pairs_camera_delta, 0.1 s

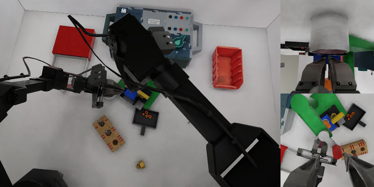R -33 -57 554, -1 28 96, 33 91 -26, 40. L -71 -11 754, 85 15 50, 0 -96 30, 3. Camera 774, 1 -29 -96

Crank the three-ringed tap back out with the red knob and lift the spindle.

R: position x=+0 y=+0 z=+0 rotation rx=-0.1 ry=+0.1 rz=+0.0 grip=+1 | L: position x=+25 y=+16 z=-8 rotation rx=+0.0 ry=+1.3 rz=+3.0 grip=-1
